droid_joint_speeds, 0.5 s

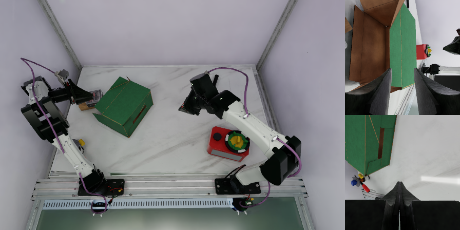R joints 37 80 76 -42 0 61, 284 -53 241, 55 42 -73, -21 -77 -60, 0. L joints 34 126 106 -86 76 39, 389 381 191, 50 -84 -23, -22 -38 90, 36. Camera -184 -6 960, 51 -1 -86, -1 -100 0

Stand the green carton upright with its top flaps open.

[0.00, 0.00, 0.00, 0.00, 0.01, 0.00, 1.00, 0.01, 0.07, -0.20, 0.29, 0.02, -0.06, 0.57]
